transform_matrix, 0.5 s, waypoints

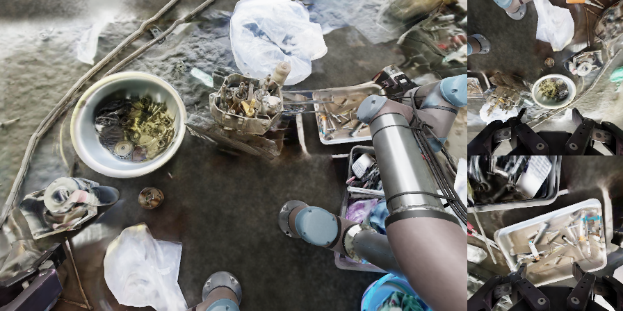R 122 -701 164, 15 -21 -96, 81 59 0, 88. L 390 182 612, 38 -27 -89, 60 80 1, 87. Camera 277 -51 899, 10 -16 -98, -67 -74 5
right matrix: -0.568 0.809 0.154 0.122 0.780 0.588 -0.214 -0.701 -0.264 -0.001 -0.965 0.164; gripper: 0.088
left matrix: -0.705 0.601 0.377 0.390 0.537 0.799 -0.270 0.182 -0.463 0.012 -0.886 0.612; gripper: 0.087

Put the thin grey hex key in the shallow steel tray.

right matrix: -0.567 0.809 0.157 0.122 0.778 0.588 -0.220 -0.702 -0.270 -0.002 -0.963 0.165; gripper: 0.087
left matrix: -0.705 0.601 0.377 0.390 0.537 0.799 -0.270 0.182 -0.463 0.012 -0.886 0.611
